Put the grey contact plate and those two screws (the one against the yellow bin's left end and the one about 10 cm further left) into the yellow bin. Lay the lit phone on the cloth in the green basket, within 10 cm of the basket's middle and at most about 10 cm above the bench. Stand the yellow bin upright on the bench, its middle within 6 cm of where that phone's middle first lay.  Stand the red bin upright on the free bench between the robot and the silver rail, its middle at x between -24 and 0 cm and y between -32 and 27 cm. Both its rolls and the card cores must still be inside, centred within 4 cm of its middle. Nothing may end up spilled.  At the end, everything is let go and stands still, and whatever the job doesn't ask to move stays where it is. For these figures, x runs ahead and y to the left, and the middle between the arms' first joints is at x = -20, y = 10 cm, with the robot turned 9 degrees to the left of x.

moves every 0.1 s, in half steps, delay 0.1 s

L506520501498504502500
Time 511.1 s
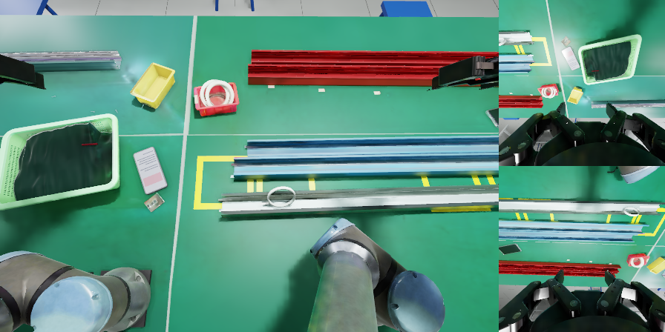C568 R594589331498589546400500496088 L400586326500588547400500499087

L514540501495510503500
L528580504491524506500
L538604504488534508500
L544628505482548511500
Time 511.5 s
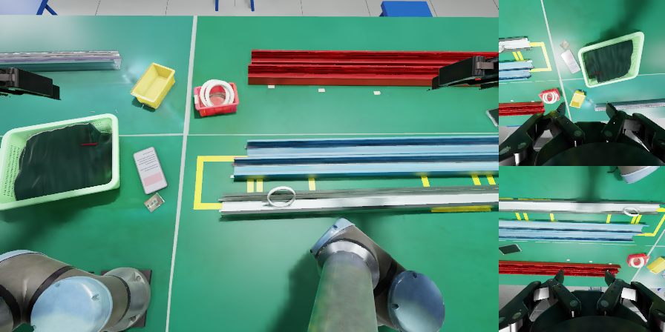C568 R594589331498589546400500496088 L405599327502591542401497512087

L548632504479556514500
L548638506474564515500
L548636504474568517500
L546638503472568517500
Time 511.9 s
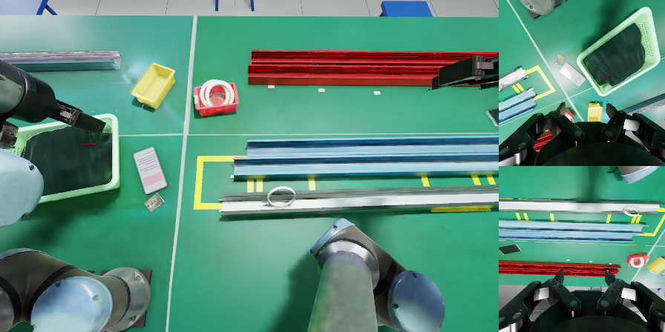C568 R594589331498589546400500496088 L413624327507596526413493549087

L546636503474568517500
L546638503474562515500
L546636503477560514500
L542630502482548511500
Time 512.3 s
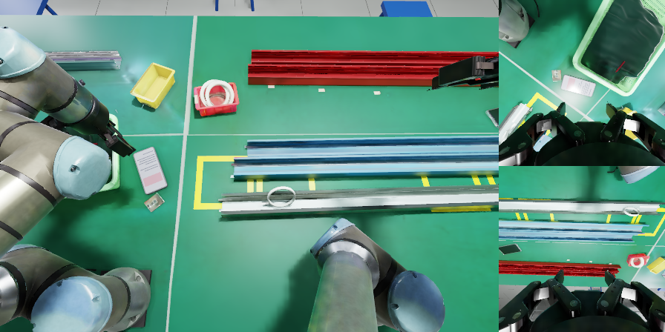C568 R594589331498589546400500496088 L422649328504600507441496581087

L538622504486542509500
L524594503491524506500
L514570501495512503500
L504532501
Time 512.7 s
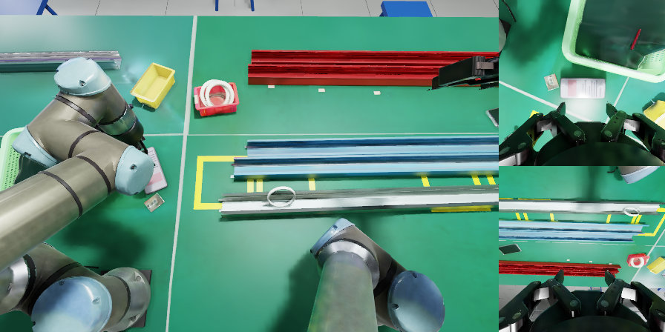C568 R594589331498589546400500496088 L427667329500600500457500590087

L504514499
hold
hold
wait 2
L484506491493500513485
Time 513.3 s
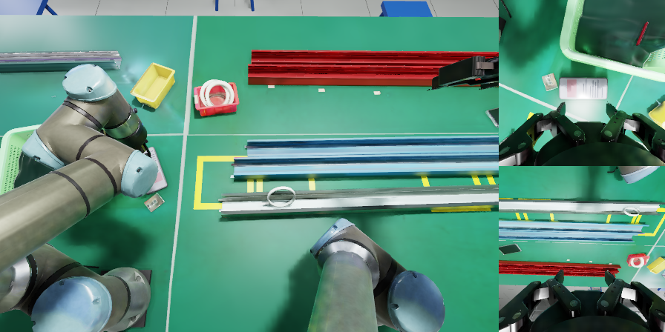C568 R594589331498589546400500496088 L427669328500600500457500591087

L465514481487500526485
L454518476482500539463
L456518477481500543477
L458518477481500543460
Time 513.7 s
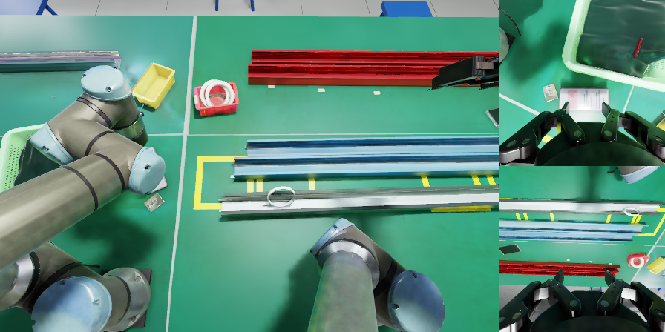C568 R594589331498589546400500496088 L420672324479597490457500590057

L460520478482500539471
L463530482487500526460
L468538485493500515470
L472548486497500505472
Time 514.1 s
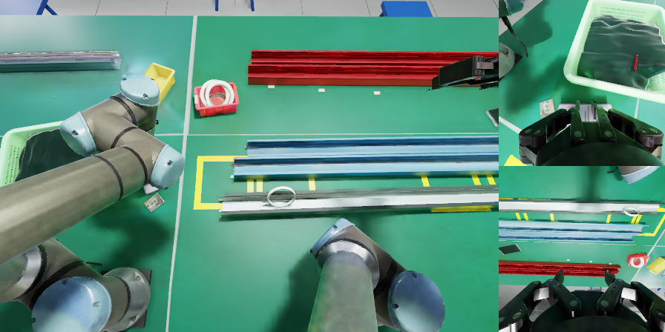C568 R594589331498589546400500496088 L413677321462590481457500590013

L476548487500500502487
L481540492500500500493
L485530495
L502516502
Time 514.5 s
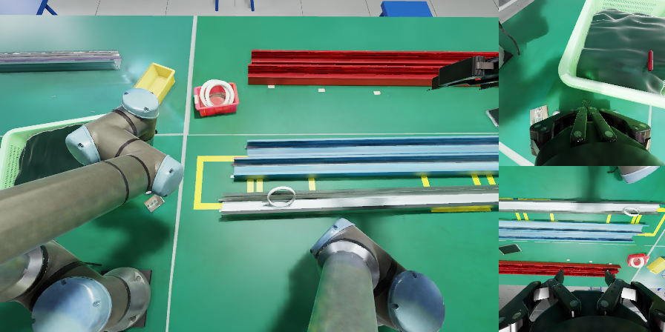C568 R594589331498589546400500496088 L410684319461590481457500590000

L517506507
L530500514
L534500515
L532500515
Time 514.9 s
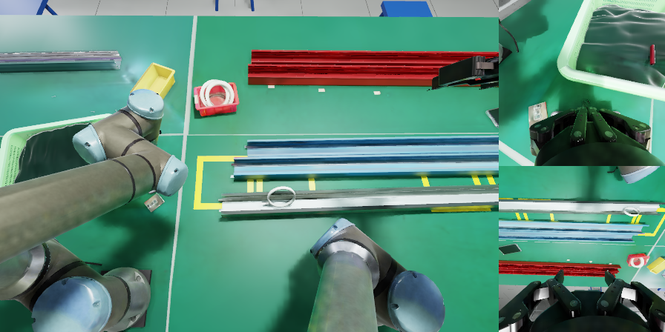C568 R594589331498589546400500496088 L412685320460590481457500590000

L500500500500500500500
L500500500
L494500499
L497502495
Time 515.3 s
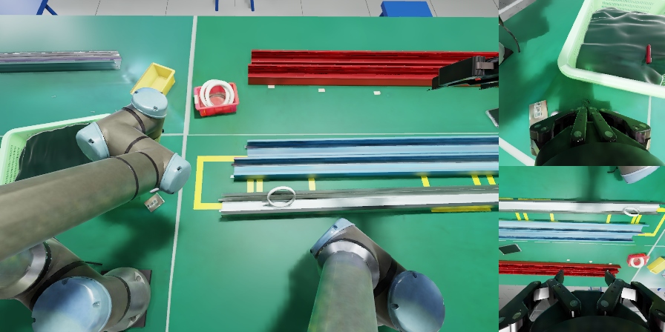C568 R594589331498589546400500496088 L413685320460590481457500590000

hold
hold
L502488500
L505476503
L516458509500500500514
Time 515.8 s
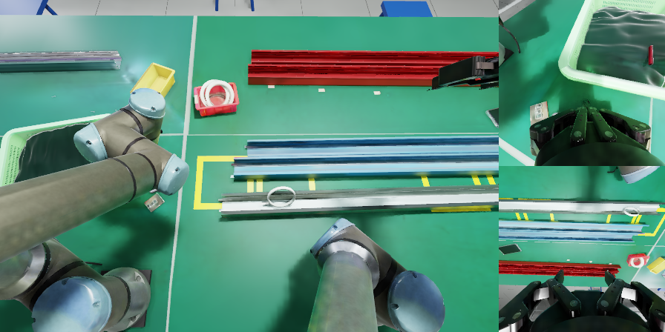C568 R594589331498589546400500496088 L413683320460590481457500590000

L524448513500500500506
L526452511504488499525
L523462509509474498514
L522478502518444493534
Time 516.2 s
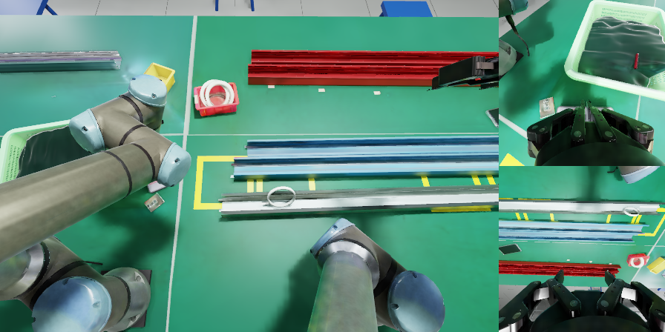C568 R594589331498589546400500496088 L417675322462590480451499587019

L523486498524424491522
L523496497529410489528
L522502494528410491519
L520504494528410491525
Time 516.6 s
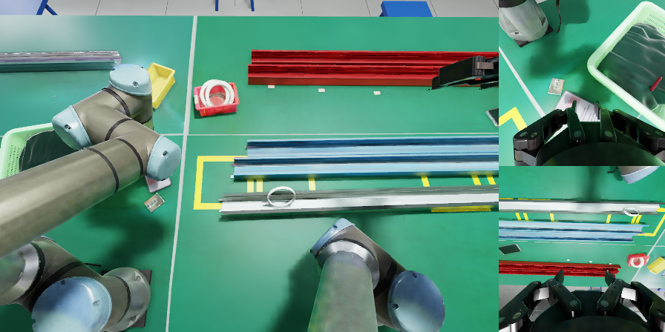C568 R594589331498589546400500496088 L421673322478595480414491550051

L518504493529410489514
L518504493529410489523
L520506494529410489512
L522506492526414491521
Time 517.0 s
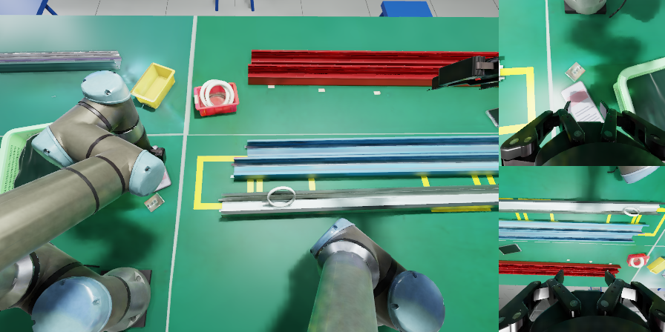C568 R594589331498589546400500496088 L425674321494599490401493492076

L524506491524418491512
L516504493515450495510
L507502497507480497500
hold
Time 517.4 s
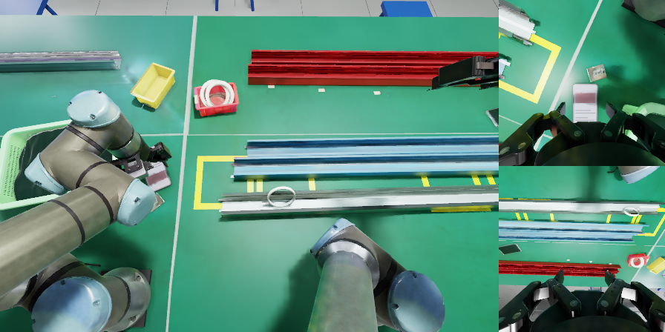C568 R594589331498589546400500496088 L428675319500600500410500457087

hold
hold
hold
L507512487
L513524474
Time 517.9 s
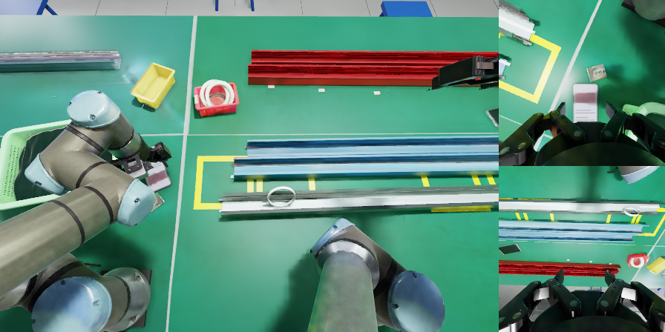C568 R594589331498589546400500496088 L428676319500600500410500457087

L513542474
L509550486
L503548495
L502536498
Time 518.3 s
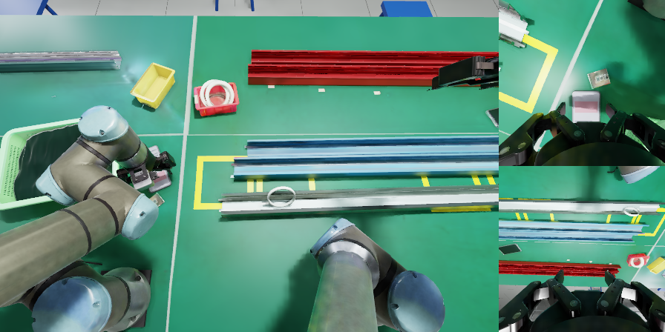C568 R594589331498589546400500496088 L430684315500600500410500457087

L500530500
L500528500
L500518500500500500460
L500506500500500500460
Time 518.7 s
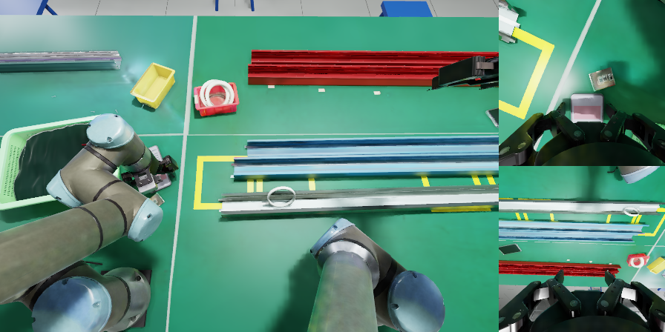C568 R594589331498589546400500496088 L430689315500600500410500457087

L500500500500500500460
L500500500500500500460
L500500500500500500460
L500500500500500500460
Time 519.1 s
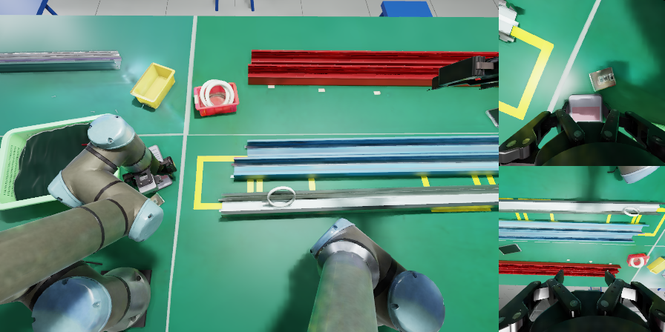C568 R594589331498589546400500496088 L430689315500600500410500457072

R482510507500496500500 L500484500
R465520513498492498500 L500468500
R433540529497482495495 L502434502
R413552538493476493495 L502414502
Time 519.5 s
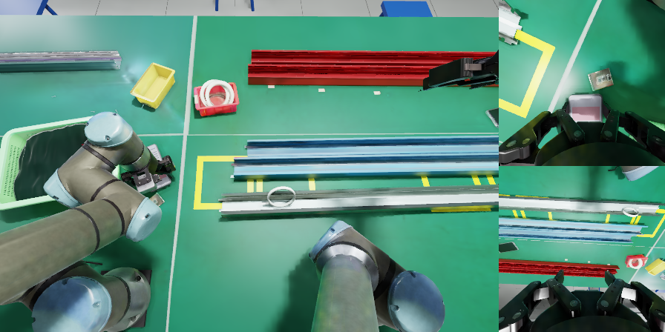C568 R588592333497589545400502491088 L430684315500600500410500457072

R393566546491466492490 L500396502
R387568547492462490495 L496392501
R384570548492454490489 L475410501
R383568546490452488494 L457432502
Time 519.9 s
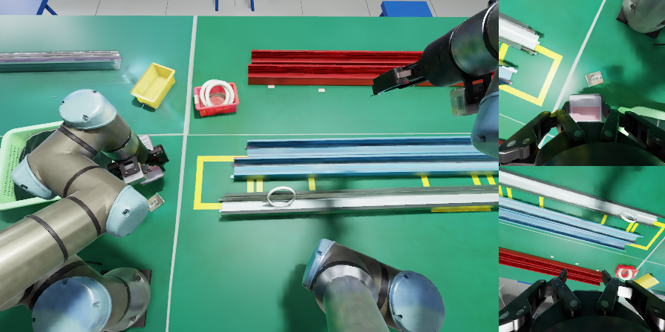C568 R568604341493592539406507467077 L428665315500600500410500457072

R385570546488448487488 L420466500500496500490
R382568548489446485494 L400480502
R384568550489444485487 L382494501500496500490
R384568548489442485493 L382496501500496500490
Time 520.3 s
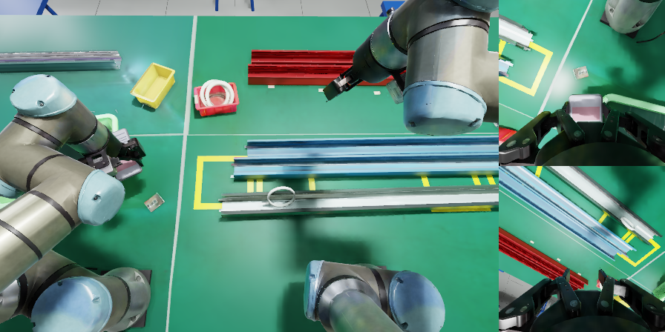C568 R546617350489595529424510436065 L411660315500600500410500456072

R384568548489442485486 L380498500
R384568548489442485493 L379498502500496500490
R384568548489442485487 L377498502500496500490
R384568548489442485493 L377498502
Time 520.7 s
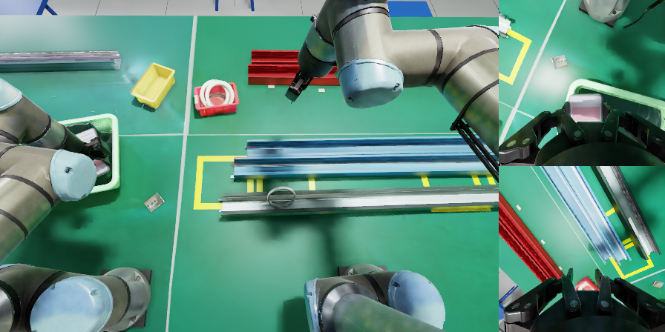C568 R524630359489598517453510412051 L389660315500600499412499453072

R384568548489444485487 L390504500502496500490
R384568548489446485493 L402510501
R387570547488450487489 L433518501
R385570546490452488495 L454522503
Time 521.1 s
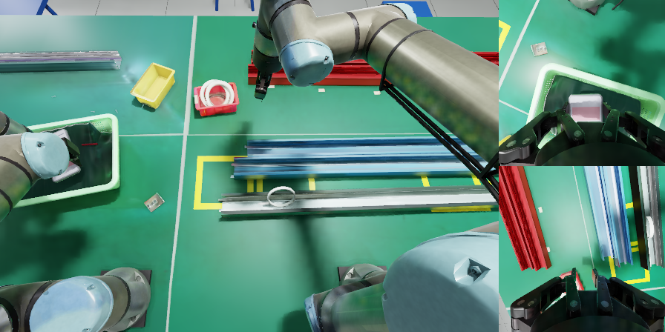C568 R503642368494600507488506401038 L370662315500600500412500452072

R385570546492458490491 L483516503
R384570548492462490495 L494508501
R400576543493470493493
R413580538495476493500
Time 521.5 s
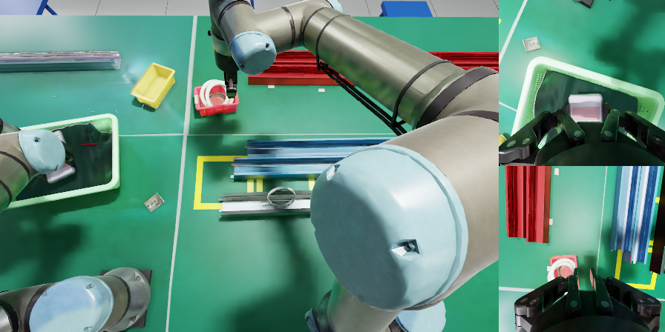C568 R482655377499600501513501401029 L368664315500600500412500452072

R449572520497488495500
R473560511
R495534503
R498516500
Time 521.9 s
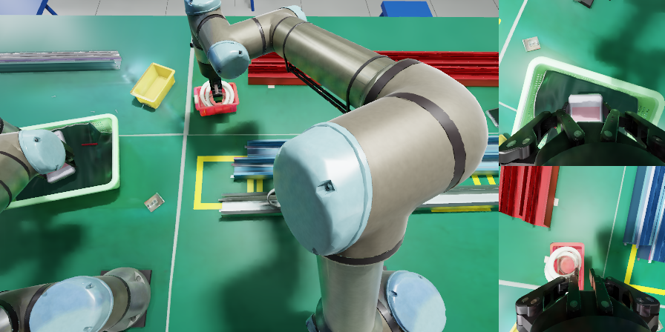C568 R475666380500600500518500402026 L368664315500600500412500452072

hold
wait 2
R496518499 L502514500
R494536499 L504528501
R494556501 L504536499
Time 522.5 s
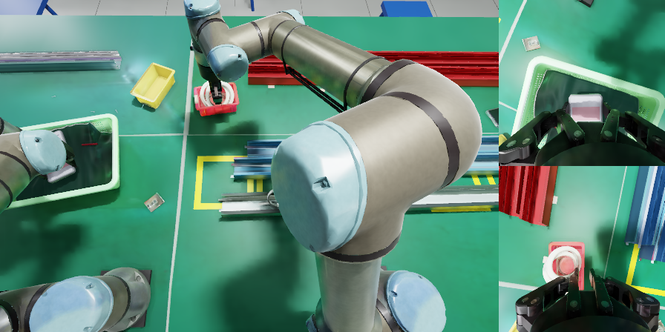C568 R475668379500600500518500402026 L368666315500600500412500452072

R496562499 L500530498
R498554500 L500518498498500500515
R498540500 L500508498498500500515
R500520500500500500474 L500502498498500500515
